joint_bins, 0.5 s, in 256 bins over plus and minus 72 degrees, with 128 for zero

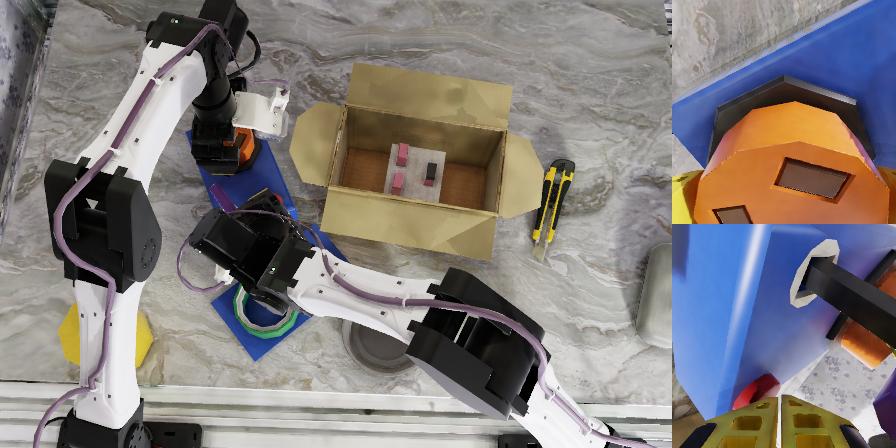R joints 62 130 94 -17 41 -78, 348 127 74, 80 10 -60, 46 53 71, 0. L joints -15 134 123 -78 0 77, 448 197 83, 1 0 -100, -100 0 -1, 80. Camera -3 -5 935, 35 3 -94, 4 -100 -2

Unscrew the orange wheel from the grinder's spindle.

128 128 128 128 128 128 0 128 128 129 128 128 37 110
